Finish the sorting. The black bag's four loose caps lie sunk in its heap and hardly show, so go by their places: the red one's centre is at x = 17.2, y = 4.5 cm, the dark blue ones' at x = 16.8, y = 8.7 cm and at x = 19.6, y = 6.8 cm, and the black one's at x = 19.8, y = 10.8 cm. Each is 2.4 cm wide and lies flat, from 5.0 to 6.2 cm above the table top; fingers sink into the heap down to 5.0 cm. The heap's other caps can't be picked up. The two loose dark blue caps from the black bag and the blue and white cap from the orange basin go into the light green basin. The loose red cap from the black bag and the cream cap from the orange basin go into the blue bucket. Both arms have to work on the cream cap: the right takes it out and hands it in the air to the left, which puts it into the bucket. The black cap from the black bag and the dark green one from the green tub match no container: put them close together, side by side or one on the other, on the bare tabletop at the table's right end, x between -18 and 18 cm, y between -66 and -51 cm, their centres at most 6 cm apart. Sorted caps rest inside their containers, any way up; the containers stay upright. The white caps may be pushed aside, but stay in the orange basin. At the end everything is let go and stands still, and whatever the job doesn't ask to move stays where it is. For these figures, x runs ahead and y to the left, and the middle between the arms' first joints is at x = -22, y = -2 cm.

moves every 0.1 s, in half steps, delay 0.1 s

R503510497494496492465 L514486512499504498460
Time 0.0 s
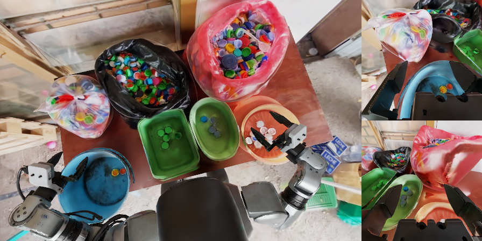C580 R564636274439527575579507561082e573636201 L411639247518559579598497480082e438628187

R508518492489492485465 L529474524497508497460
R516536486479484470478 L556456549491514494473
R521548481473480462500 L578448565488518491492e468444537
R529558476469476453500 L595456580488516491500e470446554
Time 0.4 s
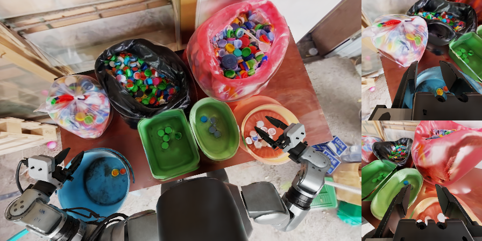C580 R566640272438539568575504566047e576633201 L417633252523561576597496475041e435624191

R531562475465476452500 L606472587489512487500
R534566473465474450500e544436507 L608498596490510489500
R536568472465474450500e541434510 L601526596487508493500
R537570470467472450500 L595556596484504496500
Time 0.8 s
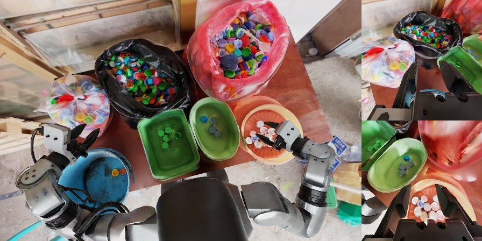C580 R571651267445570546564499577047e584624202 L434625270531560574594492467040e431619205

R538570473469472451500 L589568597484498500500
R537568474471474453500 L582574591482492506500
R537566474472476456500 L579572586480488507500
R530562479477480461500e516474533 L581576580475482508500
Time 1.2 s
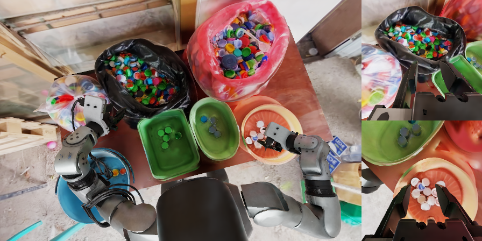C580 R576663262462590522548499588047e588616207 L449636288529565570595489471040e437624224

R524558486481482468500e512482534 L580578576470476511500
R512550493487488478500 L573582562468472512500
R507542498491494485500 L563580553469470515500
R504524499496498491500 L544572538473470516500
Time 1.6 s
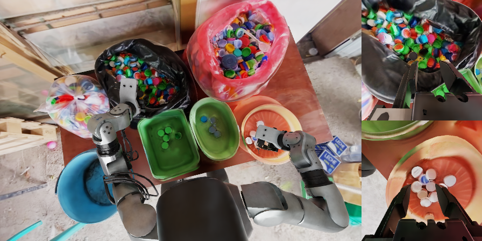C580 R579673260476597508538502592047e590613212 L464652301517578560598490486040e450628239

R508510500498500493500 L527560532478472515500e545488532
R507502504 L515542522486480513500e524484520
R507498506 L518528517492488508500
R507498506 L519508513499496506500
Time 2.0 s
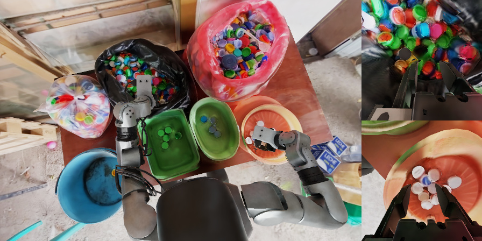C580 R579675259478597506538503593047e590614213 L469664304501587549600497503040e459629244

R507498506 L513492514
R507498506 L507484512
R507496506 L509482513506504501500
R507496506 L509482513506504501500
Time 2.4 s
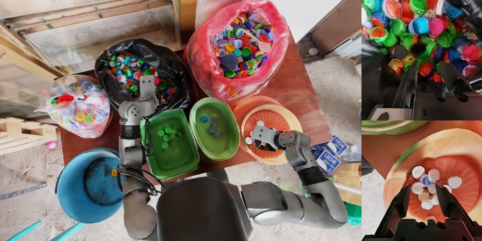C580 R579675259478597506538503592047e590614213 L470667304500589546600498505040e460629245

R507496506 L509482513506504501500
R506496508 L509480513506504501500
R506496508 L509480513506504501500
R506496508 L509480513506502501500
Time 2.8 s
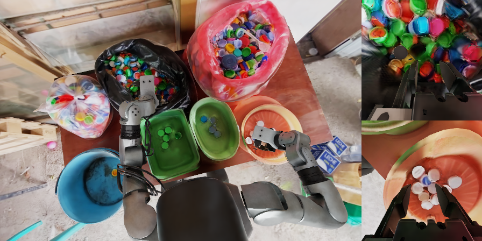C580 R579675259478597506538503592047e590614213 L470667304500589546600498505040e460629245

R506496508 L510480511506502501500
R506496508 L510480511506504501500
R506496508 L510480511506504501500
R507496506 L510482511506504501500
R507496506 L509482513506504501500
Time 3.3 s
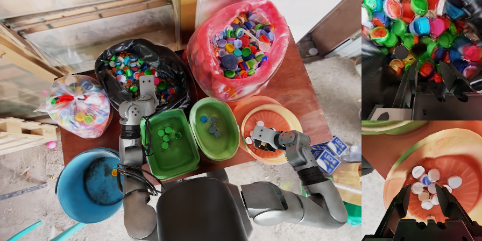C580 R579675259478597506538503592047e590614213 L469667304499589546600498506040e460629245

R506496508 L509480513506504501500
R506496508 L510482511506504501500
R506496508 L510480511506504501500
R506496508 L510480511506504501500
R506496508 L510482511506504501500
R507496506 L510482511506504501500
R507496506 L509482513506504501500
R507498506 L510482511506504501500
R507498506 L510482511506504501500
R505496505 L510480511506504501500
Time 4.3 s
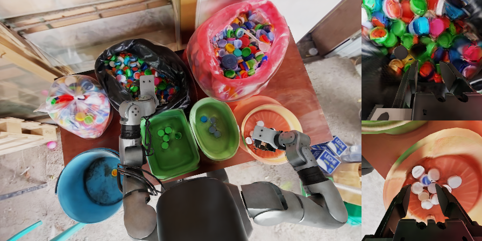C580 R579675259479598506538503592047e590614213 L470667304499589546600498505040e460628245

R505496505 L510480511506504501500
R502496507 L510482511506504501500
R503508513502504499500 L512498511506504501500
R506520518502508499500 L516512510506504500500
R505530512500506498500 L514520510506504501500
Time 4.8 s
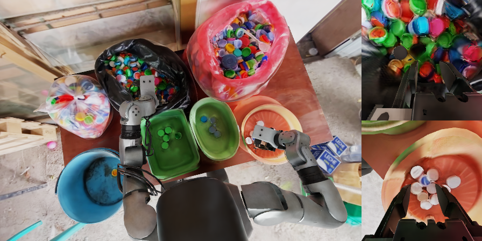C580 R579676260479597507539502592047e590614214 L470668305500588547600498505040e460629245

R503532503 L512522509
R500526500 L508526502
R500520502 L510510509
R502512500 L510508502
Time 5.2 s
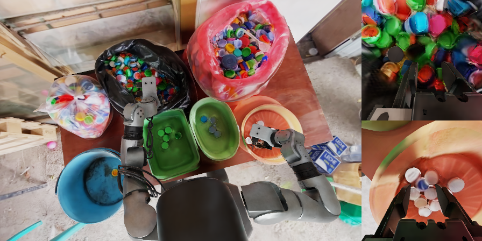C580 R579681261479598507541503591047e590617216 L470671306499587549600498505040e461630244

R501506502 L509506498
R501500502502500499470 L509506496498504501475
R501500502502500499470 L509506496498504501475
R501498502502500500483 L512504495496504499487
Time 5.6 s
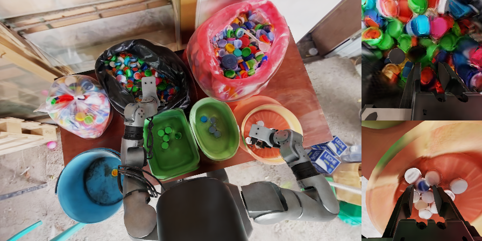C580 R579682261480598507541502591029e590618216 L470672306498586550600499506026e461630244

R501498504502500500494 L512504495496504499493
R501498504502500500494 L512504495496504499493
R503498505502502499494 L511504497498504501493
R501498504502502499504 L511504497
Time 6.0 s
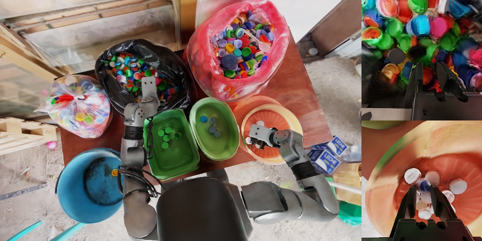C580 R579682261479598507540502591023e590618216 L470672306498587550600498506023e461630244

L511504497
R501498504 L511504497
R501498504 L512504495
R501498502 L512504495
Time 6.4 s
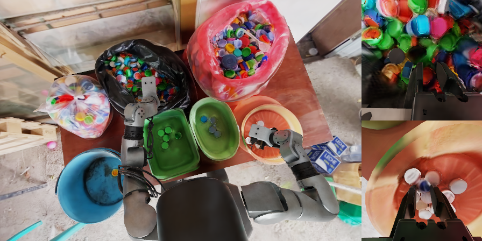C580 R579682261480598507541502591023e590618216 L470672306498587550600499506023e461631244

R501498502 L511504497
R501498504 L513504497
R503498505 L512504495
R501498504 L512504495
R503498503 L512504495
R503498503 L513504497
R501498504 L513504497
R501498504 L511504497
R501498504 L512504495498506500490
R503498503 L514504495
R503498503 L511504497
R501498504 L511504497
R501498504 L512504495496504501490
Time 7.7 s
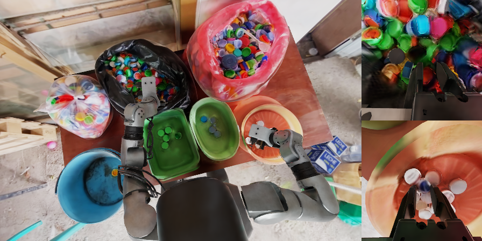C580 R579682261480598507541502591023e590618216 L470672306499586550600498506023e461631244

L512504495
L511504497
L513502497
L511502497
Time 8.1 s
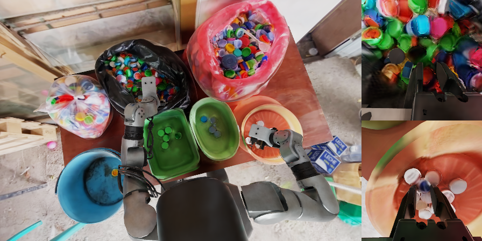C580 R579682261480598507541502591023e590618216 L470672307498587550600499506023e461631244

L511502497
L511504497
L511504497
L511502497
R502476499499496504500 L513480497499514498504
R505454497498494508500 L515456498500522494490
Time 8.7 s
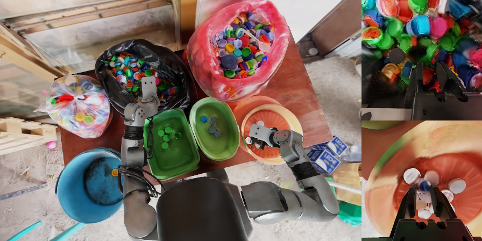C580 R579682261480598508541501591023e590617216 L470672306499587550600498506023e460630244

R479420501496488517500 L506414493503536486493
R450396510498484524500 L498376493511546480493
R411392517499480527500 L473372466507550479493
R388402517497480526500 L463388441503552480490
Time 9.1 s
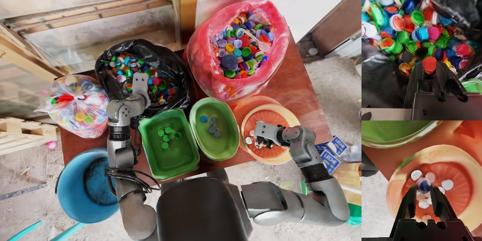C580 R575668262471596504534506594023e591612216 L466659304514586549599491488023e452622243

R367440512498480522500 L449408415498544485490
R357472503497480520500e498488574 L450422403495538488490
R371522488495480513500e491498576 L451438391490532491490
R391558472490482506500 L451448386487526493490e454428404
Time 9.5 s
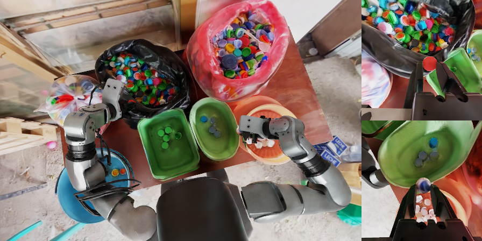C580 R552657267459591503520505598023e591611226 L453643288532585542593480468023e437609232

R416584466490482499500 L452464382487522495490
R433590462491480494500 L451476378484520496504
R455592460492480490500 L453494375482518497490
R465584466497480489500 L450498374482514499493
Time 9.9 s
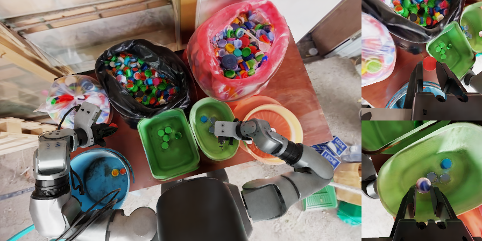C580 R535669264456590497508507599023e587617238 L441637266538587531589474462023e431598213

R477566476499484489500 L451518376479514501493
R484550481498488491500 L448534379476516504493
R497528489498492493514 L452564395478518505490
R500514494499496498513 L453584408480518505490
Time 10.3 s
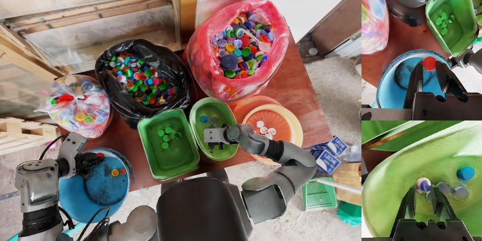C580 R531679260461592493499508600025e583623241 L432641242539591515587470461023e433593198

R503484497498498500508 L463606418484516506490
R504460499498496500500 L468614424489512510490
R494422499492494500500 L476614432496510509490
R484400500489490501500 L480608441499506510504
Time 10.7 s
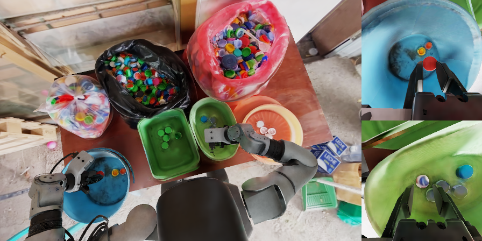C580 R531675260462592492498508600035e582622243 L425659226535594501584469456023e434593195

R454400503487486501500 L484594459501506511500
R431414505488482499500 L485582469501504511490
R404444503489476495511 L485562480499502510490
R399472501490474489511 L486546484500500508490
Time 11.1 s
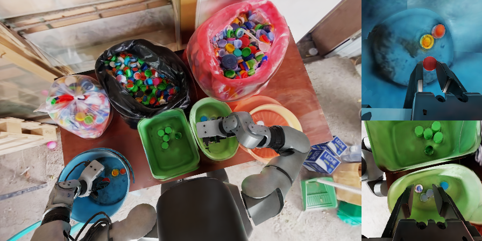C580 R520657264460591486486509599038e574617256 L423676218530595498584473452023e432596197

R397512501499476481506 L487522493500498506514
R398542503506480475500 L491508496501498502510
R430574509517490467500 L493478496498496500506
R461592515521498464500 L493454494495496497500
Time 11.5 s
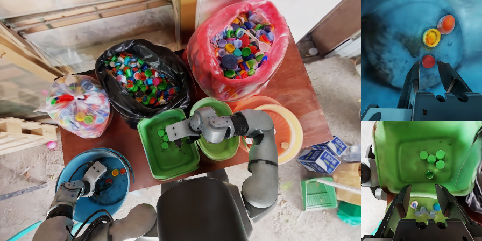C580 R499658262471593479470512595046e551617268 L422680217528596498584475452033e432598198

R494586517522506469500 L498416510491496496500
R504570517523508475500 L502394525489496493500
R506544516521508483500 L511384554496492493500
R503528513516506487500 L520384575501488494500
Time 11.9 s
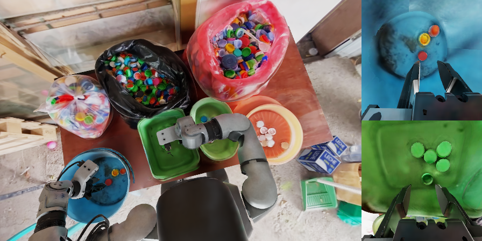C580 R497673262487599489473507596046e539622266 L423665220532595495584469456033e434593195

R503512513510504494500 L533384589513486497507
R502504509507502498500 L539384590521484499507
R499498506e496486507 L551402602531486502500e496496517
R499496504e494484507 L554418613534486503500e489508534
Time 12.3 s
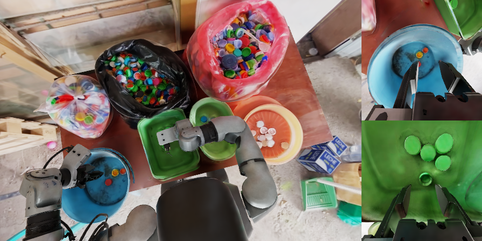C580 R497676264490599495476503597046e537623265 L429646235534594505587471459039e434593196

R498496501 L562442629535490501500
R495494505 L560458637533490500500
R494494507 L554476636526490503500
R494492507 L550482635523488506500e506544623
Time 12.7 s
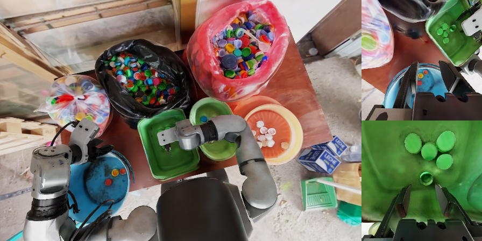C580 R498676263491599494476504597046e537623266 L440638258532592524588480458039e432597208

R494492507 L550494635518484509500e523530621
R494494507 L544500635517480513500
R495494505 L548518626509478513500
R495494505 L552544619504476516500
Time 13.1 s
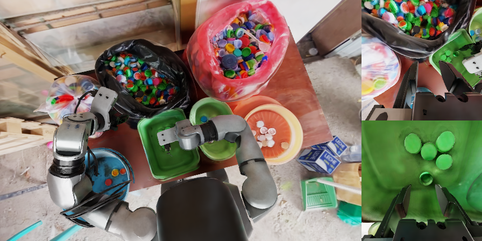C580 R498676263491599494476503597046e537622266 L450639283525590535592490461039e436603230

R495494505 L543562598500472516500
R495494505e496482507 L533568583502470517500
R495494505e496480507 L512568557500472516500
R496494501 L506560543500476516500e545518528
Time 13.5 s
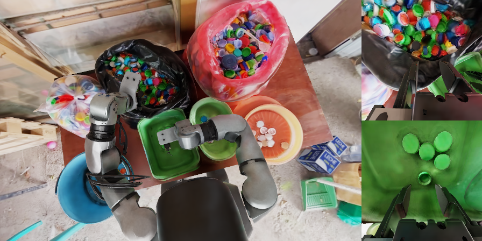C580 R497676264490599495477502597046e537622266 L460653298512593535597498474039e449610245

R498496501 L499542529503482513500e529508516
R497494505 L505532522502488509500
R496494507 L508510517503494505500
R496494507 L505498512
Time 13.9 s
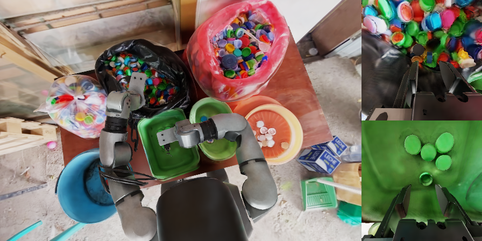C580 R497676263490599494476503597046e537621267 L460663302501594535599505485039e454614248

R496494507 L502488509
R496494507 L506486510
R496494507 L508486510
R499498504 L510486511
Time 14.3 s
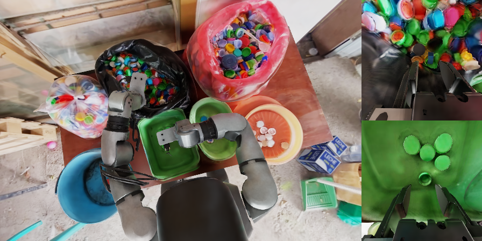C580 R497675264490599495476502597046e537620267 L460664302499594534599506486039e455614248

R499498504 L510486511
R499498504 L508484510
R499498504 L508484510506504501500
R499498504 L508484510
R499496504 L508484510
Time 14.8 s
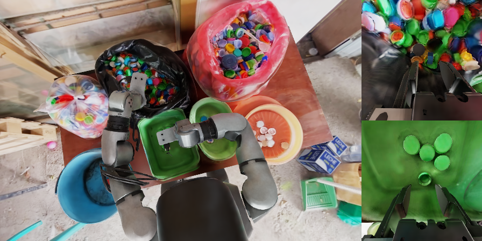C580 R497675264490599495476502597046e537620267 L460664302499594534599506486039e455614248

R500496502 L508486508
R500496502 L508486508
R498496501 L508484508
R497498503 L508484510
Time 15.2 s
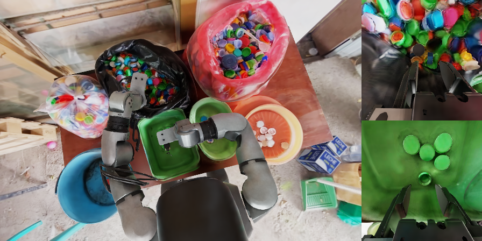C580 R497675264490599495476502597046e537620267 L460664302499594535599506486039e455614248

R497498503 L506486508
R498496501 L506486508
R498496501 L508484510
R498496501 L508486508
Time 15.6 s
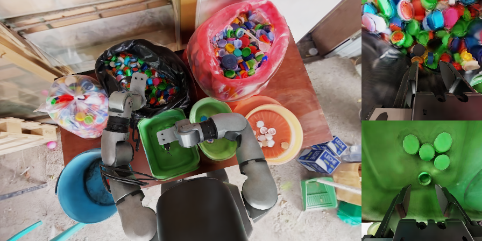C580 R497676264490599495476502597046e537620267 L460664302499594535599506486039e455614248

R498496501 L508486508
R498496501 L508484510
R498496501 L508484510
R498496501 L508486508
R498496501 L508484510
L508484510
L508484510
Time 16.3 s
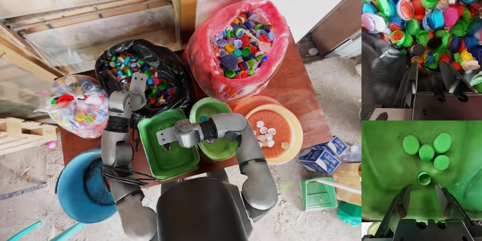C580 R497675264490599496476502597046e537620267 L460664302499594534599506486039e455614248

L508484510
L508484510
L508484510
R497514503 L514498512503504495500
R495530505 L517512513502506490500
R495538505 L512524511502504492500
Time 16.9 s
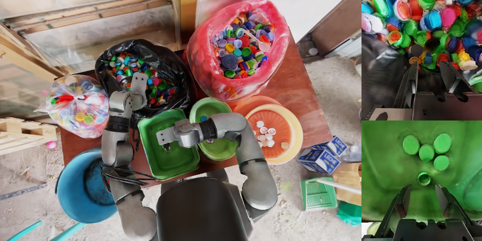C580 R497676264490599495476502597046e536620267 L461665302502594534599503485039e455615248

R497536505 L504530509
R499528504 L502526507
R500522502 L502516509
R500514502 L502504507
